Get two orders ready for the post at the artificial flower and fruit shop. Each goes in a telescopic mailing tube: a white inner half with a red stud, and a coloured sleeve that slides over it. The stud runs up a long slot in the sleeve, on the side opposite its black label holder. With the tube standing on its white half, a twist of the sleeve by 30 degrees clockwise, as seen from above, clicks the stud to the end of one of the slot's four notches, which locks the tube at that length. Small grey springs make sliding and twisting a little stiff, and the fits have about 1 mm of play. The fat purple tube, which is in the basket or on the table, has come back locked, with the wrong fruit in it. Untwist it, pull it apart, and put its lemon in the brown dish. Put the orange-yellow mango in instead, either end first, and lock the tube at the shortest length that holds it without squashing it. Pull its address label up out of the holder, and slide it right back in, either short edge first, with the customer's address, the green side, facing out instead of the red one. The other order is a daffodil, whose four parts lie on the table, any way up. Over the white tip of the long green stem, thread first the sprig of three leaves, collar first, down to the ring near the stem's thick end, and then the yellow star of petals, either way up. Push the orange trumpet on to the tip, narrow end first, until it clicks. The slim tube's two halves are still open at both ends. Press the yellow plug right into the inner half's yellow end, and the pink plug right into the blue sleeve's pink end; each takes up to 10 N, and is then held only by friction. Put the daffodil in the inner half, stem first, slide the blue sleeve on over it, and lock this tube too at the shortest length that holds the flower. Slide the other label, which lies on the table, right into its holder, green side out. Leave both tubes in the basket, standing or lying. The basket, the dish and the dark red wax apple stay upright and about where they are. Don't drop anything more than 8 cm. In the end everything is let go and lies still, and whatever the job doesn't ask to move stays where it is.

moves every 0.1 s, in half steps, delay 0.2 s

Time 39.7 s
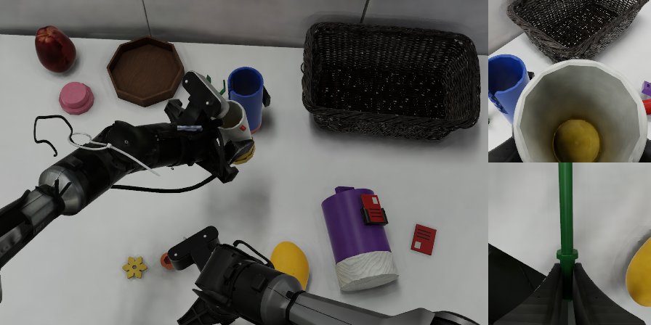C565 R490722292497600505584499554009 L497695349565562543558495419048

R532488501 L564556517503526510490
R532496501 L549544510503520508490
R548496494498500494491 L549546506502520506490
R563494487496500494491 L550552504503522508490
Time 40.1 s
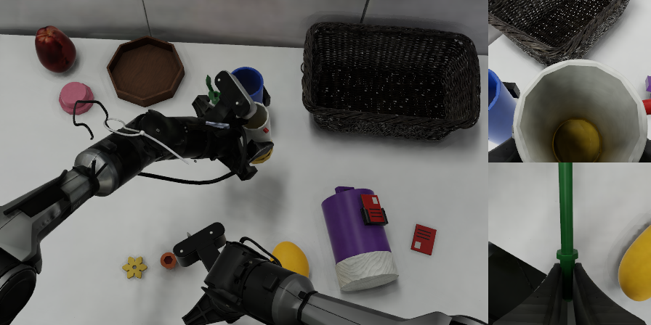C565 R493719292495600507584500554009 L504704353566565536550498413048

R577492482495500492491 L559562505503524508490
R587490481493498493491 L552568500500522506490
R591490480493498493491 L544568498500520506490
R571494482494498495491 L532546495500514502490
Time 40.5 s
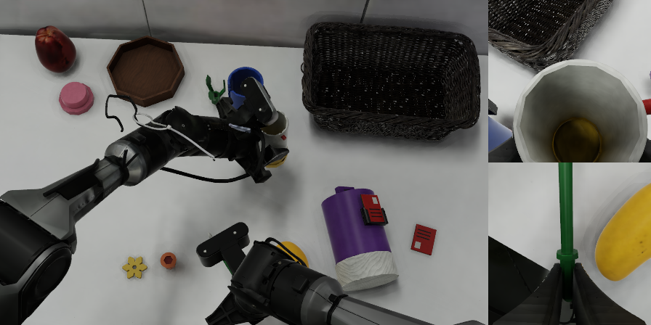C565 R503717291496600506585500553009 L511714354567568530540501408048

R559494491496498494491 L524542496500508500490
R552494500 L518542495
R546488518498500498491 L514538497
R539486533500500500491 L512534497
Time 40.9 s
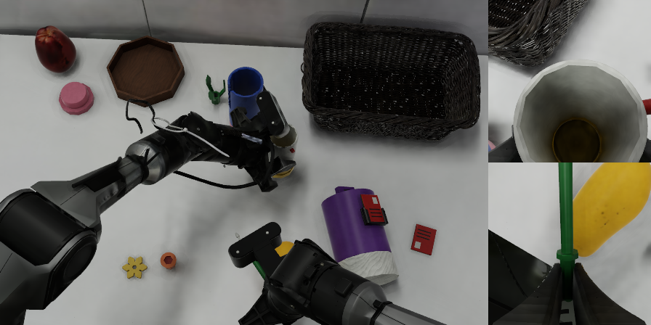C565 R512714291497600507584499554009 L514723354567569525534501406048

R537486529 L508520497
R534488521 L506512498
R523492508 L504506496
R512496501 L506504496
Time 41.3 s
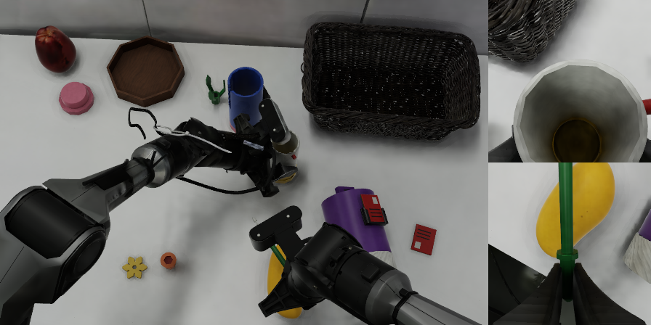C565 R518712297496600508584499554009 L515727354568569525534501406048

R506498498 L506504496
R504500496 L506504496
R504500496 L504504496500500500522
R504500496 L502504498500500500522
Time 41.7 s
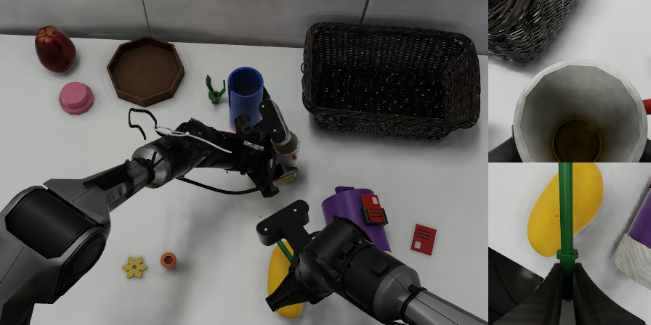C565 R519711297496600508584499554009 L515727353568569525534501406048

R504500496 L500504500500500500514
L498504498
L498504498
L498504498
